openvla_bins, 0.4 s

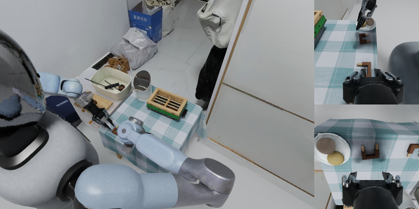R -55 160 1049, 18 16 97, -89 -40 23, 75. L -259 128 1101, 58 72 38, -49 69 -54, 25. Camera 1001, 0 -62 -78

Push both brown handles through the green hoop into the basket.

123 134 136 129 129 112 187 128 128 128 128 128 128 64
